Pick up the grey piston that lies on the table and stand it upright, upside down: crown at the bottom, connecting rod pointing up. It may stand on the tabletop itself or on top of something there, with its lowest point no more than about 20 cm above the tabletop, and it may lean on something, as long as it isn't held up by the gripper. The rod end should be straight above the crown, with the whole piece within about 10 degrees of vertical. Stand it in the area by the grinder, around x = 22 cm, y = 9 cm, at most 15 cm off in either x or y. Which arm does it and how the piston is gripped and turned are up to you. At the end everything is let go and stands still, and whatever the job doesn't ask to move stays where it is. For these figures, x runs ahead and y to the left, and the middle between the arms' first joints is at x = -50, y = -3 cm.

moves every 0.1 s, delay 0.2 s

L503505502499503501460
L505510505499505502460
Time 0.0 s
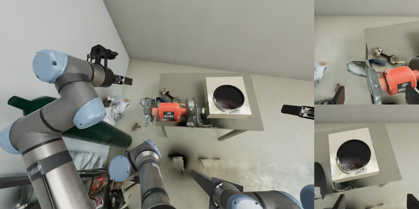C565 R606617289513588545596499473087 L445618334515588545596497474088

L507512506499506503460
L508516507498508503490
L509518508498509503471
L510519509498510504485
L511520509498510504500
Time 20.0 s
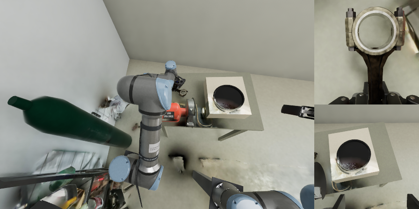C565 R606617289513588545596499473087 L510749394514599494438504421021

L509482503481496471490
L509485503481496471490
L509486503481496471490
L509487503481496471490
L509488503481495471490
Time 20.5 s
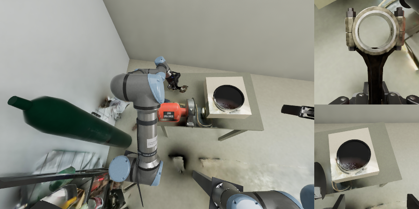C565 R606617289513588545596499473087 L513744394541588477443506418021

L509489503481495471490
L509490504480495471490
L508493504480495471490
L508495504480496471490
L507499504481496471490
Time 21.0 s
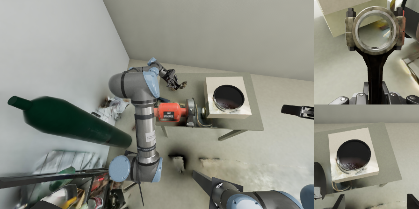C565 R606617289513588545596499473087 L516740394566566464448505415021

L506502504482496472490
L504503503486496478490
L503505503488496482490
L502506503490497486490
L501507502492497488490
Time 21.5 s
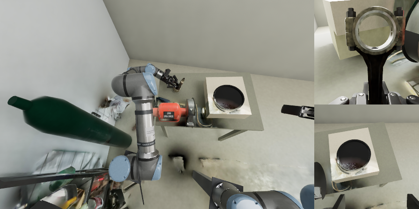C565 R606617289513588545596499473087 L518739395582536456452503412021

L501508502493498489490
L501508501494498490490
L500507501495499492490
L500507501495499493490
L500506501496499494490
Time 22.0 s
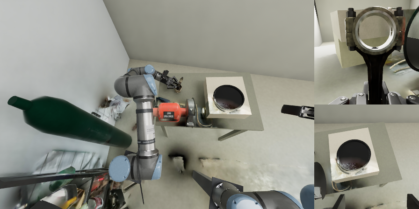C565 R606617289513588545596499473087 L519741396587522456454502411021

L499506501496499495490
L499506501497499496490
L499506500497499496490
L499506500497499496490
L499506500497499496490
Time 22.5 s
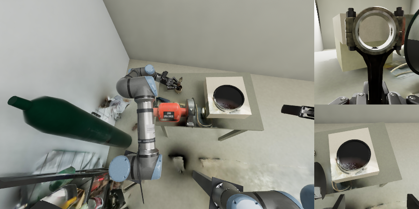C565 R606617289513588545596499473087 L520742396588515456455501411021

L499505500498499496490
L499505500498499497490
L499505501498499497490
L499506501498499497490
L498505501498499497490
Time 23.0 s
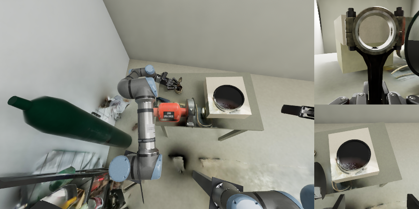C565 R606617289513588545596499473087 L520743396589510456456501410021

L498504500
L498503500
L498503500
L499503500
L499502500
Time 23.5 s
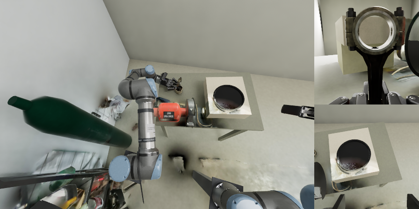C565 R606617289513588545596499473087 L520744396590507456456500410021

L499502500
hold
hold
hold
hold
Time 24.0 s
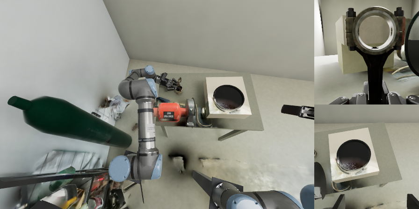C565 R606617289513588545596499473087 L520745396590507457456500410021

hold
L500502500
L500504500
L500505500
L500506500
L500504500500501500525
L500503500500501500525
L500501500500501500525
L500500500500500500525
L501501499500500500516
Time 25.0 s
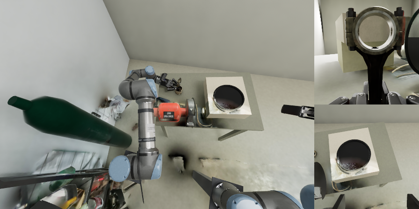C565 R606617289513588545596499473087 L519746396590507456456500410026

hold
hold
hold
hold
hold
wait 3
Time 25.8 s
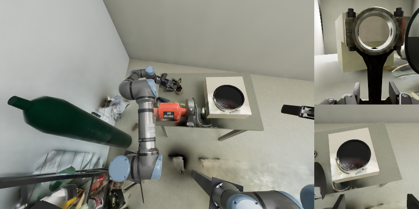C565 R606617289513588545596499473087 L520746396590507456456500410046

L494497503500500500512
L489495506500500500512
L487495507500500500512
L483493509500500500512
L482492509
L480491509
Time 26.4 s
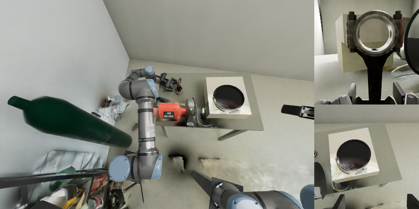C565 R606617289513588545596499473087 L518745397590507456456500410058

L479490510
L479490510
L479490510
L483492508
L484491508
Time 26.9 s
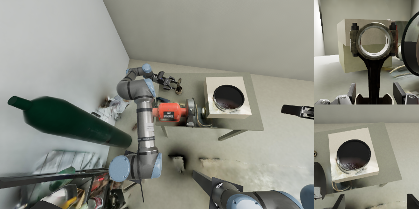C565 R606617289513588545596499473087 L513742399590507456456500410058

L484489507
L483487508
L483485508
L482484509
L482482509
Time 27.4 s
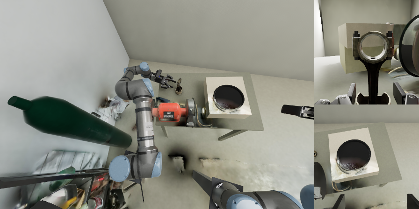C565 R606617289513588545596499473087 L508740401590507456456500410058

L484484508
L484483508
L485482508
L486482508
L489486506
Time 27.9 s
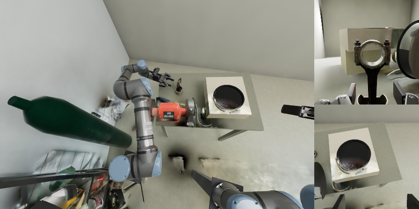C565 R606617289513588545596499473087 L504735404590506456456500410058

L492490504
L495494503
L496496502
L497497502
L498498501
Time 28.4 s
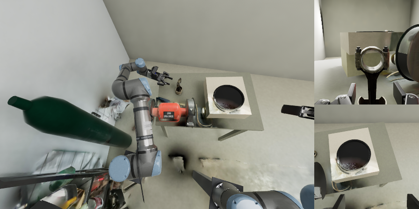C565 R606617289513588545596499473087 L501732405590506456456500410058

L498498501
L499499501
hold
hold
hold
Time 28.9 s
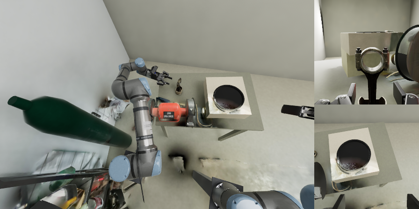C565 R606617289513588545596499473087 L500731405590507456456500410058

hold
hold
hold
hold
hold
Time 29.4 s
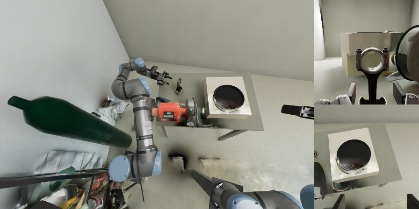C565 R606617289513588545596499473087 L500731405590507456456500410058

hold
hold
hold
hold
hold
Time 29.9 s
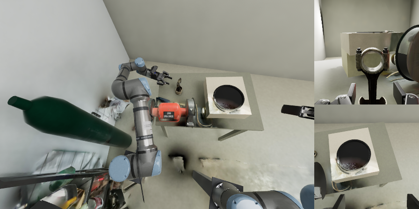C565 R606617289513588545596499473087 L500731405590507456456500410058

done
